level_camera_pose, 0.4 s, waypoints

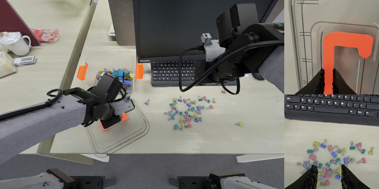R 192 373 278, -4 92 40, 100 0 9, 30. L -126 531 215, 3 96 29, 46 25 -85, 12. Camera 564, -1 86 50, 100 1 0
R548593319496592540600500509030 L469633304503596529546525415012

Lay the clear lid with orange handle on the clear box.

R548593319496591540600500509030 L468616300504595531539527412000
